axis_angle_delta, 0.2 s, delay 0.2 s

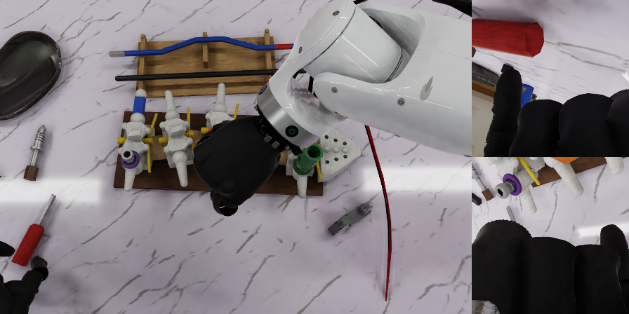R 346 13 123, 12 -2 -99, 41 -91 7, 42, tips -25 -113 211, -14 -165 205, -24 -125 103, -9 -127 94, 10 -120 89. L 244 324 39, 78 -21 -59, 28 96 2, 31, tips -8 139 197, -2 171 190, -15 136 94, 0 136 82, 16 127 79. Camera 151 -2 700, 35 2 -93, 0 -100 -2

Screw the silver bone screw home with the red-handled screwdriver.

right position: 0.0 0.0 0.0; gripper: 4.5; thumb: 0.1 -0.1 0.0; index: 0.0 0.1 0.0
left position: 1.2 1.4 -1.4; rotation: -0.05 0.68 -0.73 4.8; gripper: 3.5; thumb: 0.0 0.0 0.0; index: 0.0 0.0 0.0
